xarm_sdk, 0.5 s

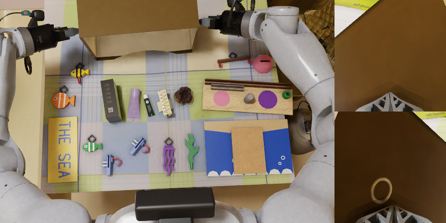R 568 -109 188, 36 77 -53, 39 -64 -66, 0. L 550 252 186, 41 -74 -53, -34 -66 67, 0. Camera 91 11 1116, 22 -1 -98, -5 -100 0
right.set_servo_cartesian([568.0, -108.7, 187.9, -128.8, -32.2, -2.2])
right.set_gripper_position(0)
left.set_servo_cartesian([550.3, 251.7, 186.0, 128.4, -31.9, 6.3])
left.set_gripper_position(0)

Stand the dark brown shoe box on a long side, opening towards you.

right.set_servo_cartesian([574.4, -102.5, 187.1, -127.2, -29.4, -3.7])
left.set_servo_cartesian([557.5, 246.2, 183.9, 126.9, -29.1, 8.1])
